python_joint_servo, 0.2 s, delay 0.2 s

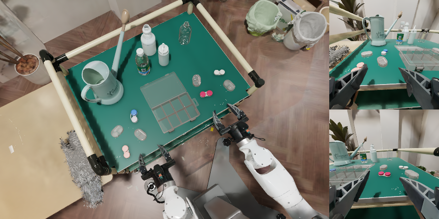R joints -107 -91 88 -99 2 -2 -2, 494 -180 60, 99 0 -11, -1 -100 -7, 86. L joints 107 -89 -90 -109 -1 22 -2, 483 195 58, 93 -5 -35, -5 -100 1, 80. Camera 390 166 940, 25 -13 -96, -49 -87 -1
right.servo_j([-1.864, -1.594, 1.533, -1.724, 0.036, -0.043, -0.040])
right.gripper.move(0.086)
left.servo_j([1.861, -1.546, -1.563, -1.906, -0.023, 0.391, -0.032])
left.gripper.move(0.080)

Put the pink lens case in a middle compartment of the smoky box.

left.servo_j([1.578, -1.221, -1.460, -1.971, -0.590, 1.046, 0.342])
left.gripper.move(0.041)
